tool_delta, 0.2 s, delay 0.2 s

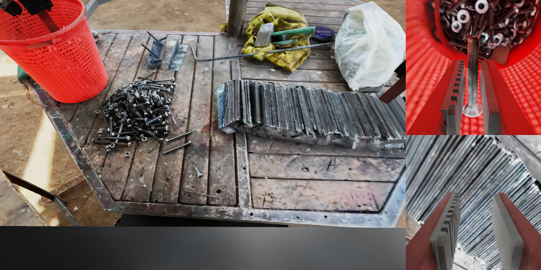R 382 277 283, -1 100 1, -83 0 -56, 20. L -342 243 449, 4 99 9, -69 -4 73, 10. Base. Head 0 57. Camera 417, 0 84 55, 100 -1 0

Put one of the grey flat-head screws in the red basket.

R500500500500500500498 L525526618502508488490 B500500500 E500499
